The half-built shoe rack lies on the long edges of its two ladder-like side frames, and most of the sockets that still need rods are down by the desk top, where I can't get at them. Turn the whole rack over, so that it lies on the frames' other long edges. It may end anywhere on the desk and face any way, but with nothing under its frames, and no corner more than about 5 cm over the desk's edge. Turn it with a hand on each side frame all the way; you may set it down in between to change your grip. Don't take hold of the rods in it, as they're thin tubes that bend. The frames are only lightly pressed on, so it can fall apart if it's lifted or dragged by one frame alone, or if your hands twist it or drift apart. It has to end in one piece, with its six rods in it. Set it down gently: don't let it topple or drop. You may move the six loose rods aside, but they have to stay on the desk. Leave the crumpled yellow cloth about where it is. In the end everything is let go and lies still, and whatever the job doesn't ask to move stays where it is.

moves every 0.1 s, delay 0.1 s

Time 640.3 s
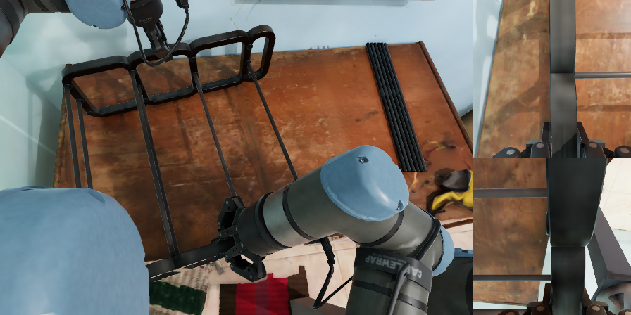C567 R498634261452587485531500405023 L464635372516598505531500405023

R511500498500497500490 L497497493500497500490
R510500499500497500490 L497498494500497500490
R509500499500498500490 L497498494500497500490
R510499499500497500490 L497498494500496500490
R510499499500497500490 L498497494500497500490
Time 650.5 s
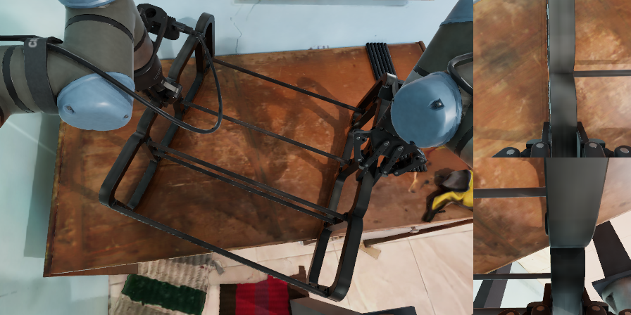C567 R570634294482586453593500463023 L464634339507599516593499463023

R502499502 L501500499500499500490
R502499503500499500490
R501499502
hold
hold
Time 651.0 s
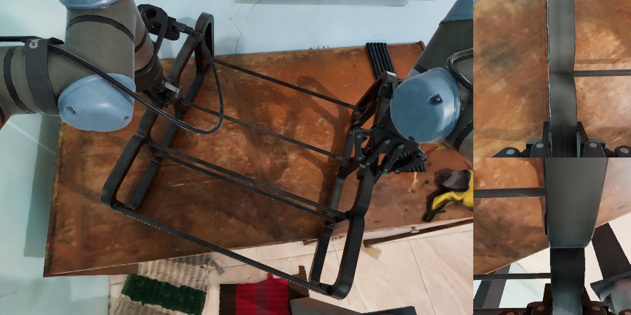C567 R571634295482586453593500464023 L464634339507599516593499463023

hold
R502499504500499501490 L501500500500498500490
R506499508500497501490 L503500499500497500490
R509499512500496501490 L504500498500496500490
R509500512500496500490 L504500497500496500490
R508500513500497500490 L504500497499496500490
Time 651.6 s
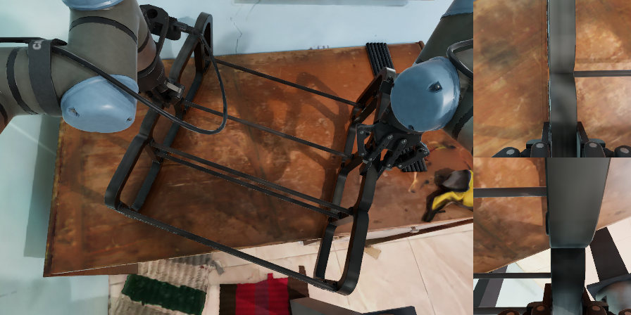C567 R573634298483586452595500467023 L465634339506599516594499467023

R509500513500497500490 L504500498499496500490
R509500513499496500490 L504500498499496500490
R509500513499496500490 L504501498499496500490
R508500513499496500490 L504501498499496500490
R508500513499497500490 L505501498499496500490
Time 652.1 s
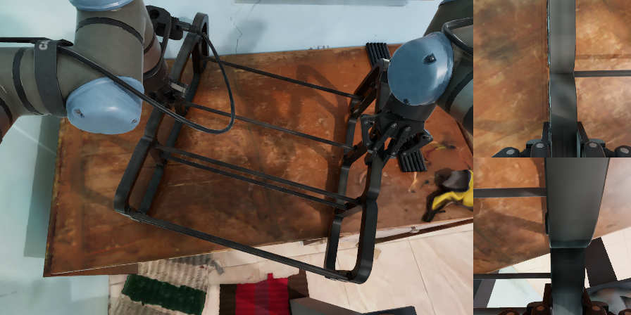C567 R577634304486586451596500473023 L466634338505599515596499473023

R508500513499496500490 L505501498499496500490
R508500513499496501490 L505501498499496500490
R508500513499496501490 L505501499499496500490
R508500513499497501490 L505501499499497500490
R508500513499497500490 L505501499499496500490
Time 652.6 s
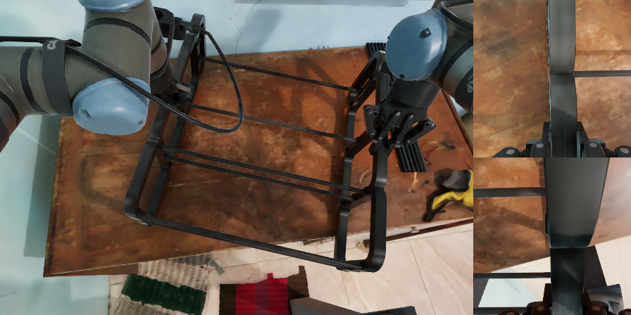C567 R581634310488585449598500479023 L468634337504599514598499479023

R508501514500496500490 L505501498499496500490
R508501514500496500490 L505501499499496500490
R508501514499496500490 L505501499499497500490
R507500514499496500490 L506501500499497500490
R507500514499496500490 L505501499499496500490
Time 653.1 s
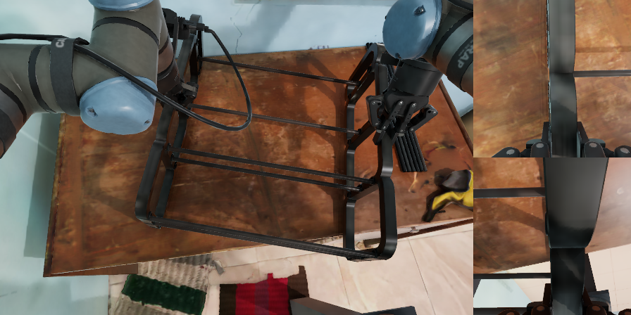C567 R584634316491585447599500485023 L470634336503599513599499484023

R507500514500496500490 L506501499499496500490
R507500514500497500490 L506501499499496500490
R507500514500497500490 L506501500500496500490
R507500514500497500490 L506501500500496500490
R507500515500496500490 L506501499500496500490
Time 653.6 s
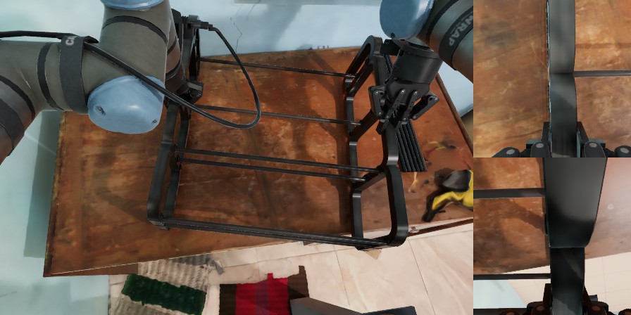C567 R587634322495584447600500490023 L472634336502599513600500490023

R507500515500496500490 L506501499500496500490
R506500515500496500490 L506501500500496499490
R506501514499496500490 L506501500500496499490
R506501514499496500490 L506501500499496499490
R507501515499496500490 L507501500499496500490
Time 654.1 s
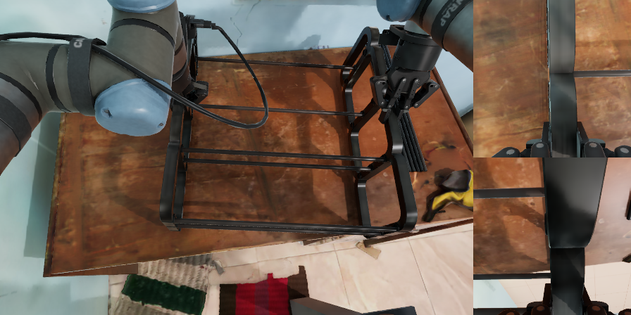C567 R590634329498584446600500496023 L474634335501599513600499496023

R506500515500497500490 L506501501500497500490
R506500514500497500490 L506501500500497500490
R504500509 L504501500
R504500509500497501490 L505501500499497500490
R503500509 L504501500
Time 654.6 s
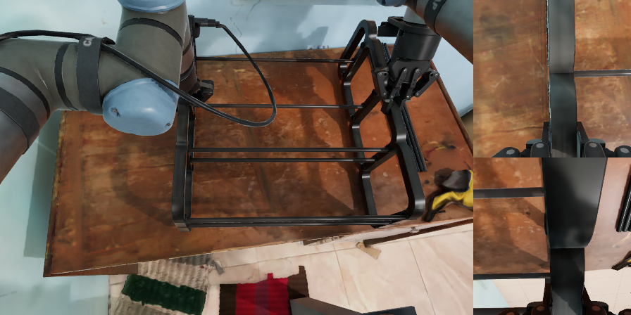C567 R593634335501584446600500501023 L477634335501599513600499501023

R504500510500497500490 L504501500500497500490
R503501508 L504501500
R503501508500498500490 L504501500500498500490
R503501508 L503500501500498500490
R503500507500498500490 L504500501
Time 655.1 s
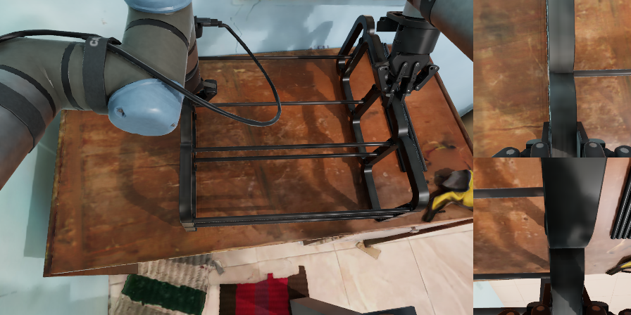C567 R594634339502584446600500505023 L478634335500599513600499504023

R502500504 L503501501
R502501504 L502501501500499500490
R501501504500499500490 L502502500
R501501505 L502502500500498500490
R502501504499498500490 L503502501
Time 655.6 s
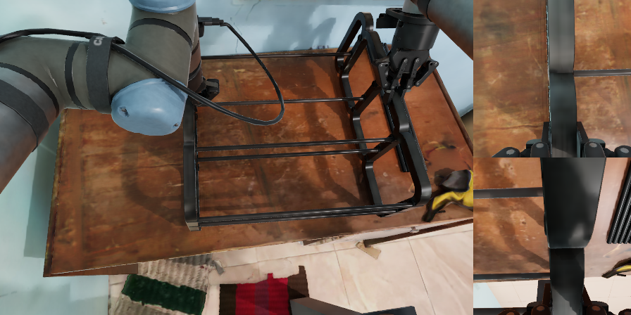C567 R595634341503585447600500507023 L479634335500599513600499506023

R501501504 L502502501
R501501503 L502502501
R500502501 L501502500
R500503500 L501504500
R500504500 L501505500
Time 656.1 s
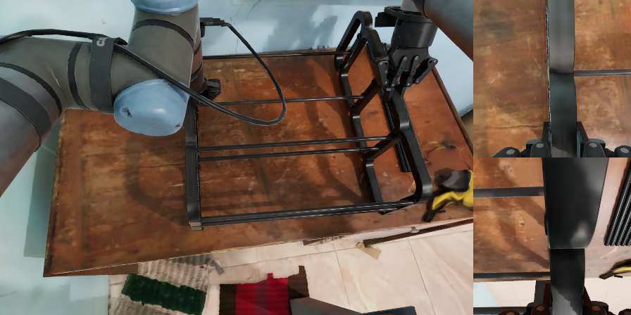C567 R595634342504584446600500508023 L480634335500599513600499507023

R500504500 L501505501
R500503500 L501503501
R500503500 L501503500
R500504500 L501503500
R500505500 L501504500
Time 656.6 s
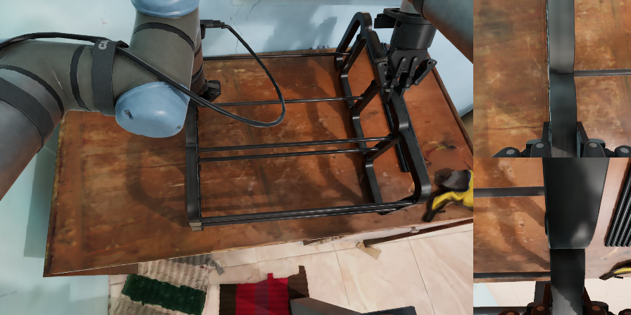C567 R595635342504584446600500508023 L480635336500599513600499507023

R500504500 L501504500
R500504500 L501504500
R500504500 L501504500
R500504500 L501504500
R500503500 L501503500
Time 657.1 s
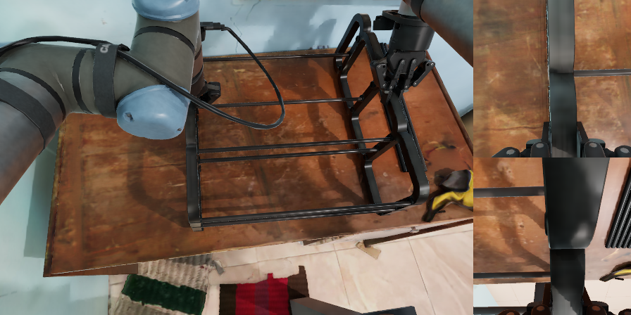C567 R595636342504584446600500508023 L480636335500599513600499507023

R500503500 L501503500
R500503500 L501503501
R500503500 L501504501
R500502500 L501503501
L501502500
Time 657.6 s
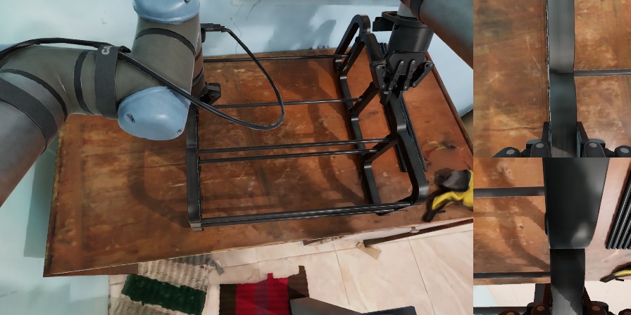C567 R595637342504584446600500508023 L480637336500599513600499507023

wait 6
L500500500499499498490
R501502500 L500500500499499497490
L500500500499499497490
hold
hold
R500502500 L500501500
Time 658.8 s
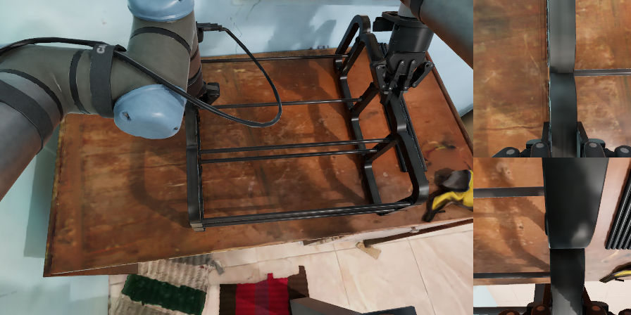C567 R595637342504584446600500508023 L480637335502599512600497508023

R500503500
R500503500 L500502500
R500503500 L500502501
R500503500 L500502501
R500503500 L500502500
R500503500 L500502500
R500503500 L500502500
R500503500 L500502500
R500503500 L500502500
R500503500 L500502500
R500503500 L500502500
R500503500 L500502500
R500502500 L500501500
R500501500 L500500500
R500501500500500500520 L500500500500500500520
R500501500500500500520 L500500500500500500520
R500501500500500500520 L500501501500500500520
R500501500500500500512 L500501500500500500514
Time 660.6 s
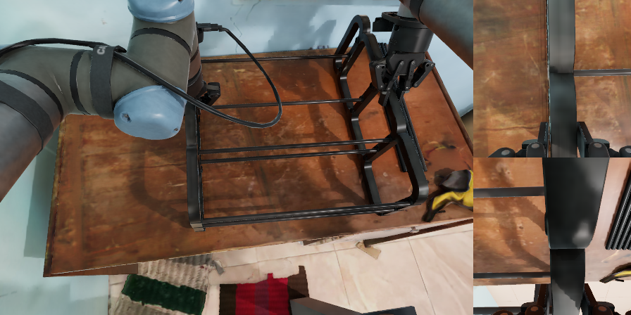C567 R595637342504584446600500508037 L480637335502599513600497508036

L499500500
L499501500
hold
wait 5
R500490506500500500522 L499488498500500499522
R501480511499501500522 L498477496499499499522
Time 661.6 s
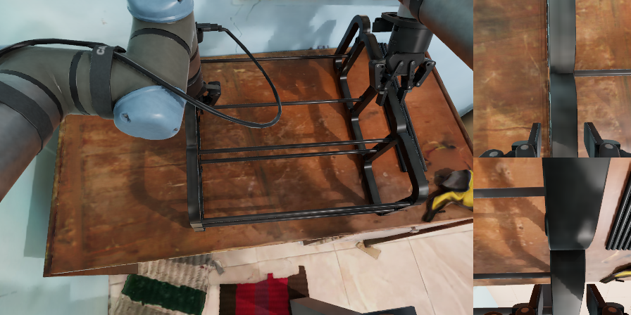C567 R595638343504584446600500508044 L480637335502599512600497508043

R502477511498507502521 L498473495495494494522
R503483505496513503507 L498479495492489490510
R504488500495517504500 L497485494490486487500
R504489499495517504500 L497489493489486487500
R505491497495517504500 L497490493489486487500
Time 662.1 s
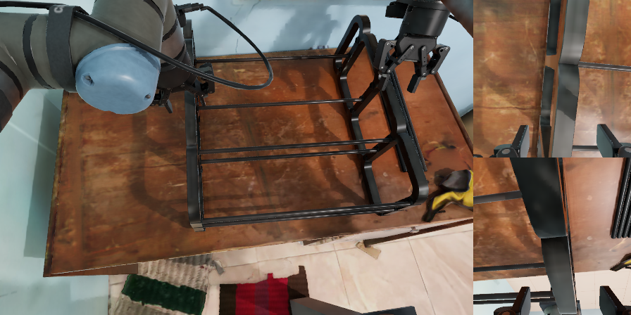C567 R596630346493581443600504493065 L479629333514599503597486522065

R505492495495517503500 L497492493489486487500
R506493493495517503500 L496494492489486488500
R507494492495517503500 L496496491489486487500
R508495490495518504500 L495497490489486487500
R508494489495518504500 L495498489489486487500
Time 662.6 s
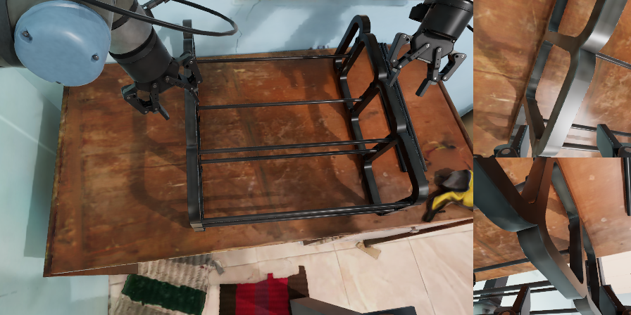C567 R598628343473576441594508466065 L477626329534594492585473546065

R508494487496518504500 L495499489488486487500
R508495488496517504500 L496500488488486487500
R508496487496517504500 L496501488488486487500
R509496487495517504500 L496502487489486487500
R506497491497511502500 L497501492493491491500
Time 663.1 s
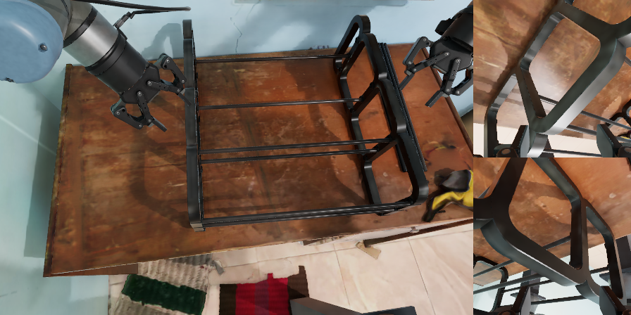C567 R602626338452569446581510442065 L475626324555582485566468568065

R506497491497511502500 L497503492493491492500
R506498490497512502500 L497503491492490491500
R508498486496517504500 L496506488489486487500
R507498487496517504500 L497505488489486487500
R507498486496517504500 L497507489489486487500
